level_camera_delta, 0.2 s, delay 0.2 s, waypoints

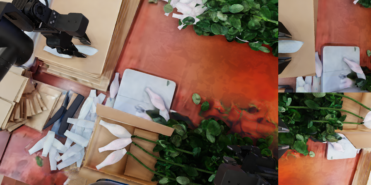R 230 789 5, -26 87 42, 30 -34 89, 24. L -165 881 313, 48 86 -15, -28 -1 -96, 35. Camera 1002, 0 98 20, 100 0 0

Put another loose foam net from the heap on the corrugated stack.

R500500500500500500499 L486480434501498500501
